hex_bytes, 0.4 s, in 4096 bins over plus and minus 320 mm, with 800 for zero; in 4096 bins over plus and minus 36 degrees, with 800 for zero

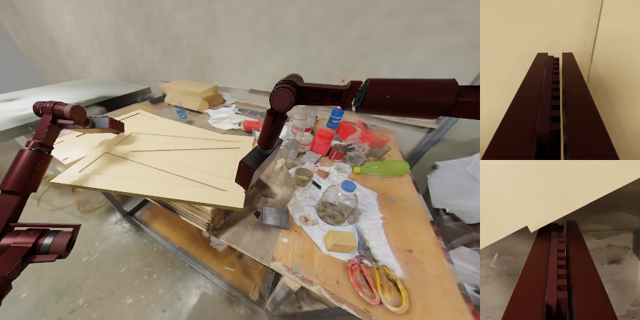R 38 396 348, -16 98 11, 58 0 81, 0. L -596 385 669, -6 67 74, 100 1 8, 0. Base. Camera 529, 0 64 77, 100 0 0

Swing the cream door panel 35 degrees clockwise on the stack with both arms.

7F76D07FF7EA8047E9FFF8768508707CC80F84BFFF800800800
